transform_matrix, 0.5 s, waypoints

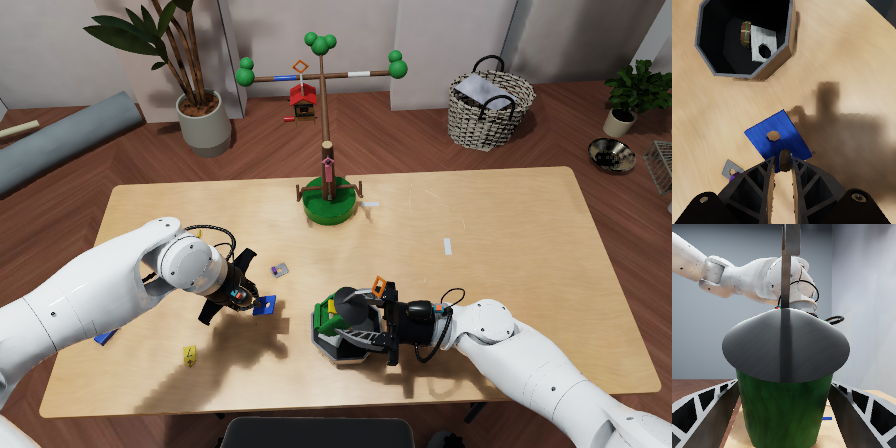R 361 -15 192, 2 98 20, 100 -2 0, 56. L 425 157 111, 12 -35 -93, -79 53 -30, 8. Camera 5 -15 974, 57 1 -82, 1 -100 -1
right matrix: -0.004 1.000 0.020 0.361 -0.199 -0.020 0.980 -0.015 0.980 0.000 0.199 0.192; gripper: 0.056
left matrix: -0.601 -0.790 0.120 0.425 -0.771 0.533 -0.349 0.157 0.212 -0.302 -0.929 0.111; gripper: 0.008

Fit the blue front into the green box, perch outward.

right matrix: -0.003 1.000 0.021 0.361 -0.201 -0.021 0.979 -0.015 0.980 -0.001 0.201 0.192; gripper: 0.016
left matrix: -0.545 -0.831 0.109 0.389 -0.536 0.245 -0.808 0.103 0.645 -0.499 -0.579 0.172; gripper: 0.000
